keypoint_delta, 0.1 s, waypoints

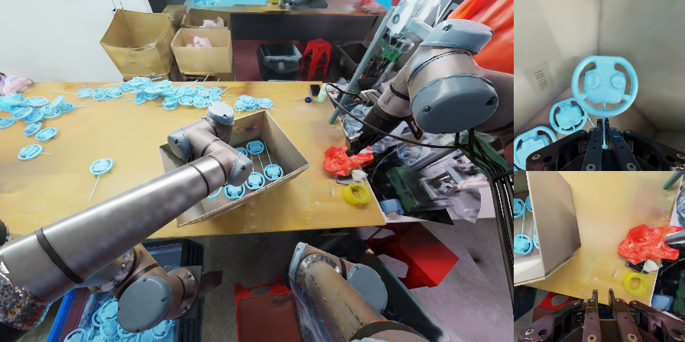R 333 403 322, 0 100 0, 96 0 29, 20. L -161 594 347, -22 97 -7, -94 -19 28, 5. Camera 755, 2 86 51, 100 -3 0

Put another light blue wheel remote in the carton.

R500500499504500502496500499 L461573502521504475514500489
